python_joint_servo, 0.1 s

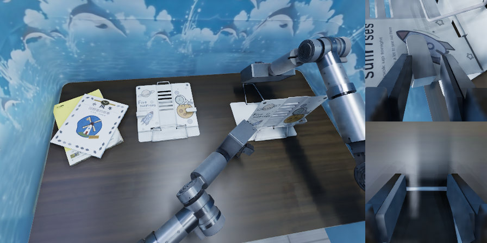R joints 143 -94 -90 -50 -4 76 2, 700 -257 19, 46 0 -89, -1 -100 0, 29. L joints -89 -105 150 -84 25 25 73, 467 -149 65, 58 -75 -31, -17 25 -95, 20. Camera 228 129 581, 48 -13 -87, -14 -99 7
right.servo_j([2.502, -1.636, -1.563, -0.875, -0.066, 1.322, 0.041])
right.gripper.move(0.029)
left.servo_j([-1.548, -1.824, 2.619, -1.472, 0.439, 0.442, 1.283])
left.gripper.move(0.020)

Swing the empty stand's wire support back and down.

right.servo_j([2.493, -1.638, -1.565, -0.928, -0.068, 1.375, 0.042])
right.gripper.move(0.030)
left.servo_j([-1.545, -1.825, 2.619, -1.471, 0.436, 0.442, 1.293])
left.gripper.move(0.014)
